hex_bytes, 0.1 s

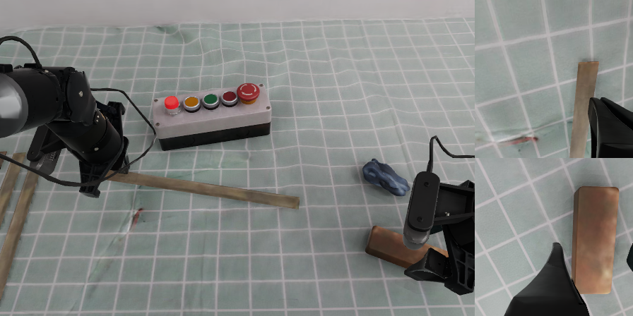R 222 482 209, -31 94 12, 43 2 90, 63. L -201 488 356, 4 97 23, 18 -23 95, 0. Camera 517, -3 80 60, 100 3 0

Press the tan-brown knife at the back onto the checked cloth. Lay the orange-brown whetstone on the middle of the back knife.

80680081D8008008005BB8027FE817800800800FFF
